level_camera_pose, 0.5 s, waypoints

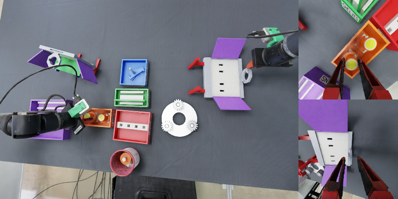R 241 583 179, -22 97 1, 97 22 0, 27. L -373 611 22, 21 97 14, 61 -1 -79, 29. Camera 676, -19 97 13, 98 19 0
R560646295478597501597522500027 L407653255521597514561499421029

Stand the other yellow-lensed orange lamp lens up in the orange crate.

R560646295477597501597523500026 L407655256521597515560499420000
